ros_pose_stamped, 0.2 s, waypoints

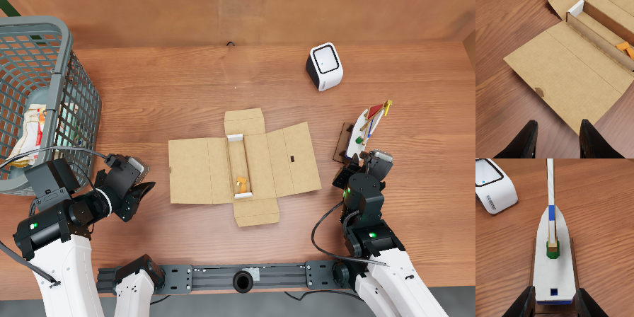R 277 -292 125, 84 -38 -40, -42 -91 -2, 27. L 216 236 190, 54 -45 -71, -64 -76 0, 27. Camera 60 30 793, 33 -1 -95, -3 -100 0
right_pose: {position: {x: 0.2771, y: -0.2924, z: 0.1254}, orientation: {x: 0.815, y: -0.187, z: 0.538, w: 0.109}}
right_gripper: {position: 0.0267}
left_pose: {position: {x: 0.2159, y: 0.2361, z: 0.1903}, orientation: {x: 0.868, y: -0.317, z: 0.359, w: 0.130}}
left_gripper: {position: 0.0273}

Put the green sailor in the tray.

right_pose: {position: {x: 0.2929, y: -0.2954, z: 0.1153}, orientation: {x: 0.827, y: -0.169, z: 0.526, w: 0.101}}
right_gripper: {position: 0.0279}
left_gripper: {position: 0.0280}
